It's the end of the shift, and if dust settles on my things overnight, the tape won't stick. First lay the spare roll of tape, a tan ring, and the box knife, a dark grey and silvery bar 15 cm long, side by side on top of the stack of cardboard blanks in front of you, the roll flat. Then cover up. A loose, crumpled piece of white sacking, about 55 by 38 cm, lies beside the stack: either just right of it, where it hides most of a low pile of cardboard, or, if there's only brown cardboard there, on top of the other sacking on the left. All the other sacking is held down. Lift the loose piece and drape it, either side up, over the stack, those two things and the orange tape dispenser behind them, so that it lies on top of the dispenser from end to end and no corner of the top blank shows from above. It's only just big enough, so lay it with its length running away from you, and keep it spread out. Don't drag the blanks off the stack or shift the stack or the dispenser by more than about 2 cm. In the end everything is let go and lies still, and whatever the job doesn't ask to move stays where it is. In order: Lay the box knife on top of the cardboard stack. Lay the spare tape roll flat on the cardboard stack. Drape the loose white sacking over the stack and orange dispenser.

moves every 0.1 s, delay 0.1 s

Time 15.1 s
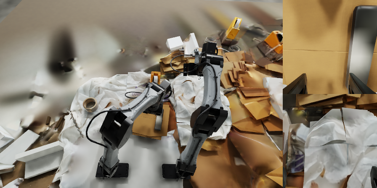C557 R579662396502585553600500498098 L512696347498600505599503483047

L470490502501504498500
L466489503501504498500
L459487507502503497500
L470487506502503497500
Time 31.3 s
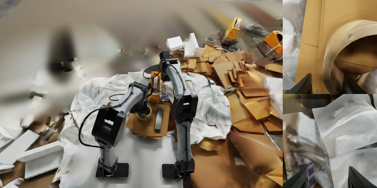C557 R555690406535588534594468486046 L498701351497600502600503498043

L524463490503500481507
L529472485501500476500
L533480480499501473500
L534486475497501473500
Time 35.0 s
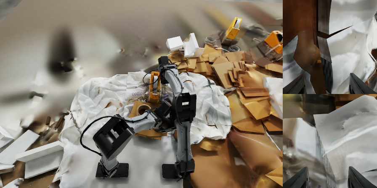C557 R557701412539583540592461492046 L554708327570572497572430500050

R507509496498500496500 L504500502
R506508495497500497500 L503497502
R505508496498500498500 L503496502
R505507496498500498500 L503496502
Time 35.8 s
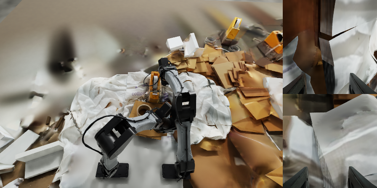C557 R558704411541583538590457494046 L555709327569572497572431501050

R501497501 L502496503
R501497501 L502497502
R501497501 L501498501
R501496501
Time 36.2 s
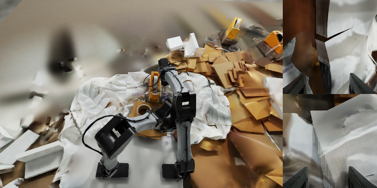C557 R558705411541582538590457494046 L555708328570572498572430501050

R500496501
R501496501
R501496501
R500496501
R501496501
R502499503503499500500 L502502500500500499500
R503501504506498500500 L504504500500500498500
R505503502506498500500 L505507499499500498500
R506501499506497500500 L504510497498500498500
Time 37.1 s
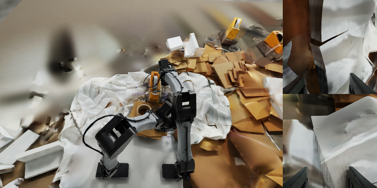C557 R559707413541580543590458493046 L557708329572570499570428499050

R506497501507497500500 L504512495497500499500
R504496499504497500500 L501512493497500500500
R502495497501497501460 L498511491496501501460
R500495497500498501460 L496510491496501501460
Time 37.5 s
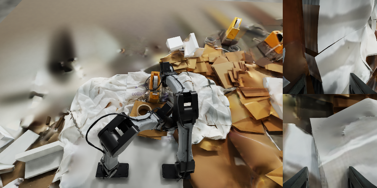C557 R561708413541577549590458492022 L559708330574568500568426499029

R499494498501498501478 L495509492497501502472
R498494498501499501492 L495509492497501501490
R498493498501499501492 L495508492497501501493
R498493500501499501492 L496507493497501501493
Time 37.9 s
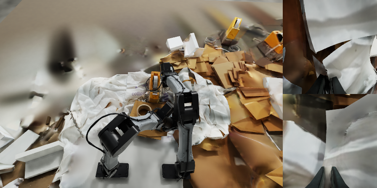C557 R561708413540577549590458493009 L559709329573568500568427500008

R499495500 L497505494498501501493
L498503495
L499502496
L499501496
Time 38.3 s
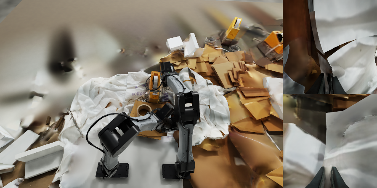C557 R560706413539577550591458493008 L558710329573569499569427501008

L500501497
L500500497
L501499498
L501499499
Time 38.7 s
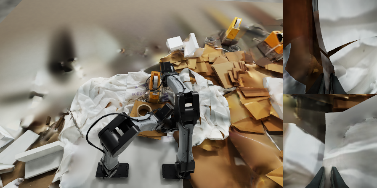C557 R560706413539577550591458493008 L558711328573569499569427502008

hold
hold
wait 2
R499486498502499501493 L496494499
R498471496504497502493 L491489499502500500493
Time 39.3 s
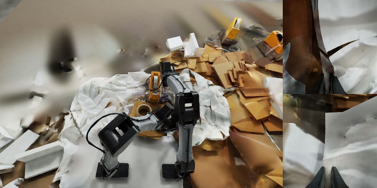C557 R560706413539577550591458493008 L558711328573569498569427502008

R498467496505497502493 L490488500
R498460497506497501493 L488480503504499498493
R497460496506496500493 L486477505504498498493
R497469496505497500493 L487478505504497498493
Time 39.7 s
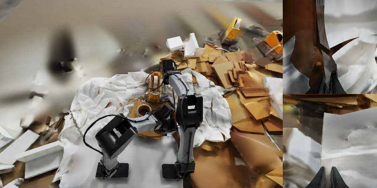C557 R559694411536575556592460495008 L555709326571570497570429501008

R494466496506496500493 L487477505504497498493
R491462495507496500493 L484478506504496499493
R491467496506496500492 L485480506503496499493
R487463496507496500493 L484478508504496498493
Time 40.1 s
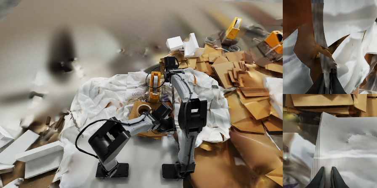C557 R559682409534571562592461495008 L551704325572570498570428500008

R484463495506495500493 L482477509504495498493
R483469496505495500493 L483479509504495498493
R478464497507495499493 L483477510505495498493
R477458497509494499493 L480477511505494499493
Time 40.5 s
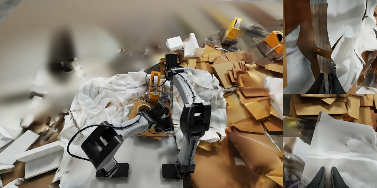C557 R557674407532569565592461496008 L547700324572569499569428500008

R479460498508495499493 L481479511505494499493
R479456497509496498493 L481478511505494499493
R480456497509496498493 L480480511504494499493
R479456498510496498493 L481480511504494499493
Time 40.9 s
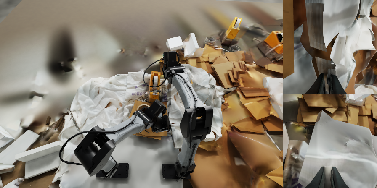C557 R552665404529565570591459500008 L541695324572569502569428500008

R483461500510497499493 L486483510504495499493
R486464500509498499493 L488484509505496499493
R487467501508499499493 L488485510504496499493
R487468502508499499493 L488484510504495499493
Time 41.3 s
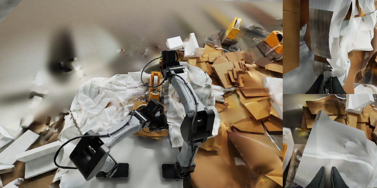C557 R549660404528562573591459500008 L539692324572570503570428500008

R487469501508499499493 L489484510504495498493
R489470501508499499493 L491485509504496498493
R489470501507499499493 L491486509504496499493
R489470501507499499493 L491487509503495499493
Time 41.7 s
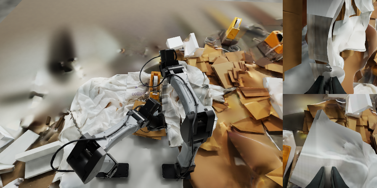C557 R547657403527561575591458501008 L537691324572569504569428500008

R489470501508499499493 L492486510503495499493
R489471501508499499493 L492486510503495499493
R490473502507499500493 L494487510504496499493
R491475503507500500493 L496487510504496498493
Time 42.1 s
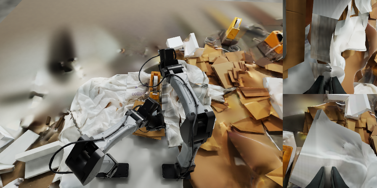C557 R546655402527560576590457501008 L535690324572570505570428500008

R492477503507500500493 L496488510504496498493
R492478503507500500493 L496488509503496498493
R493478503507500500493 L496488509503496498493
R493478503507500500493 L497490509503496499493
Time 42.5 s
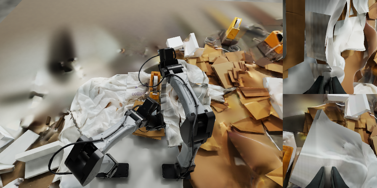C557 R546654402527559576590457501008 L535689325572569506569427500008

R494481503506500501493 L498493507502497499493
R496487502504500501493 L499495506501497500493
R498492502 L500497504
R499496501 L501498502
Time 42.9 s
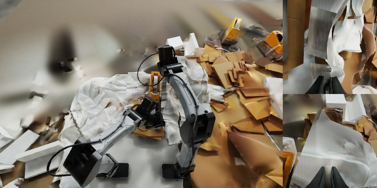C557 R544649403527556579590457499008 L534687326573568509568427500008

hold
hold
hold
hold
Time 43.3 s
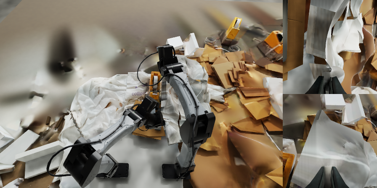C557 R544649403527555579590457499008 L534687327573568509568427501008

hold
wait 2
R495489499502499500493 L495491500501500501493
R489476497505497500493 L491481499
R483466496506496499493 L487473499503499500493
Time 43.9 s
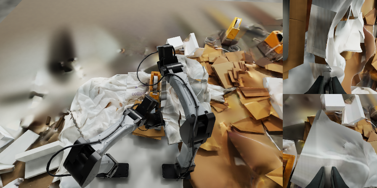C557 R542646403526553581591458499008 L533685326571570509570429503008

R481464494506496498493 L485470500504499499493
R479467493506497497493 L482472500505500499493
R477473494505497496493 L480475500504501500493
R472484495504497494493 L475482498504501500493
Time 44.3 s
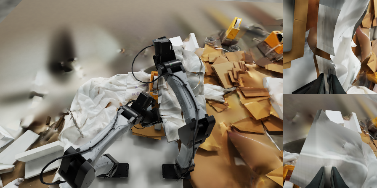C557 R534631401522544587591459498008 L526675327570570514570429504008

R468492498504497493493 L473486497504502499493
R465505501502498491493 L471492495504503497493
R464511504501499490493 L471496495504505496493
R478517507499501491493 L482500494503506497493
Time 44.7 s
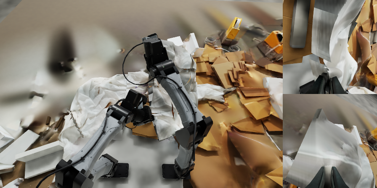C557 R521624398518535592590456499008 L515671327570569519570429505008

R480525510497501490493 L485505493501506497493
R481528511496501489493 L484509493500506497493
R477528511496501489493 L483510492499505497493
R483527510496501490493 L491509492500506497493
